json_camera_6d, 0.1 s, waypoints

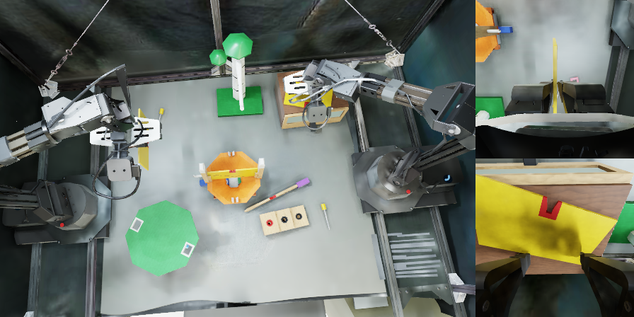R 197 -222 1000, -3 -6 100, -99 12 -2, 61. L -240 -38 813, 0 28 96, -100 7 -2, 4. Camera 1019, -1 -28 -96
{"right": {"position": [0.197, -0.222, 1.000], "rotation": [0.115, 0.992, 0.060, -0.993, 0.116, -0.024], "gripper": 0.061}, "left": {"position": [-0.240, -0.038, 0.813], "rotation": [0.077, 0.958, -0.276, -0.997, 0.073, -0.024], "gripper": 0.004}}

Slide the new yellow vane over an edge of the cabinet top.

{"right": {"position": [0.195, -0.217, 1.000], "rotation": [0.119, 0.992, 0.049, -0.993, 0.120, -0.023], "gripper": 0.062}, "left": {"position": [-0.240, -0.038, 0.813], "rotation": [0.082, 0.958, -0.275, -0.997, 0.078, -0.024], "gripper": 0.000}}
